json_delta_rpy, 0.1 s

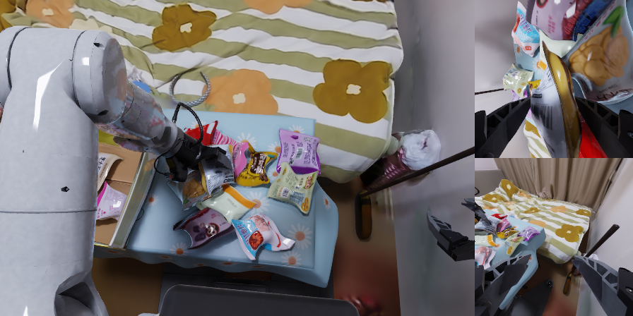R 259 -399 226, 75 34 -57, 42 -91 0, 79. L 362 90 73, -5 -60 -80, 7 80 -60, 70. Camera 91 15 881, 35 3 -94, 9 -100 0

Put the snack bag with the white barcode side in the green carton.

{"left": {"position": {"x": 0.5, "y": 0.2, "z": 0.1}, "rotation": {"roll": 0.1, "pitch": -0.1, "yaw": 0.4}, "grip": 0.79}}
